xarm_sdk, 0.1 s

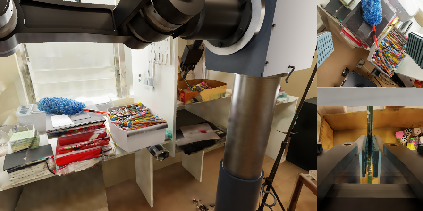R 508 -145 337, 58 -19 -79, -24 -97 6, 6. L 297 493 616, 55 -2 -84, 50 -79 34, 84. Camera -302 599 517, 78 -54 -33, -57 -82 0
right.set_servo_cartesian([508.2, -145.1, 336.9, 175.9, -37.7, -11.3])
right.set_gripper_position(58)
left.set_servo_cartesian([296.5, 493.3, 616.5, 157.6, -25.2, 42.1])
left.set_gripper_position(846)

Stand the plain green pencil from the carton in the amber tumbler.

right.set_servo_cartesian([513.6, -150.2, 351.7, 175.5, -40.8, -10.6])
right.set_gripper_position(20)
left.set_servo_cartesian([296.3, 493.3, 616.3, 157.7, -25.2, 42.1])
